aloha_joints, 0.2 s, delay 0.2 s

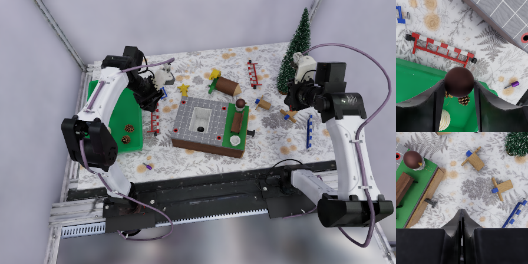R joints -6 54 66 -56 -14 -12, 244 -296 252, 72 16 -67, 21 -98 0, 0. L joints -15 102 96 -71 20 53, 340 187 169, 12 -39 -91, -94 -34 2, 38. Camera -167 44 881, 46 -3 -89, -11 -99 -2
[-0.263, 1.777, 1.675, -1.243, 0.354, 0.921, 0.45, -0.110, 0.943, 1.158, -0.984, -0.239, -0.217, 0.00]

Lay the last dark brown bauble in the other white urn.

[-0.672, 1.677, 1.611, -1.093, 0.120, 0.221, 0.00, -0.110, 0.943, 1.158, -0.984, -0.239, -0.217, 0.00]
